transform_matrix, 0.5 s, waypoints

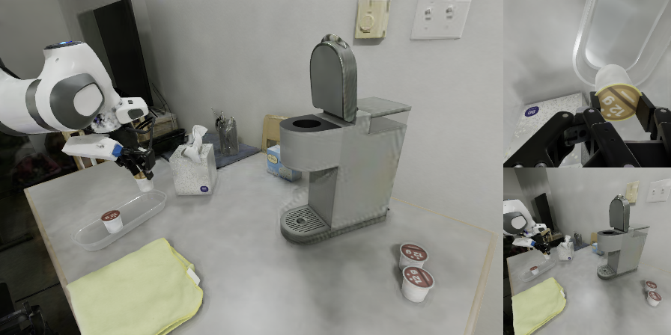R 524 231 118, 26 11 -96, -38 92 1, 40. Camera 269 -427 446, 64 61 -46, 66 -75 -6
matrix: -0.888 -0.381 0.255 0.524 -0.364 0.924 0.113 0.231 -0.279 0.007 -0.960 0.118; gripper: 0.040

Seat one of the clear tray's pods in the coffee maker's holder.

matrix: -0.963 -0.092 0.252 0.579 -0.089 0.996 0.025 0.062 -0.253 0.002 -0.967 0.248; gripper: 0.001
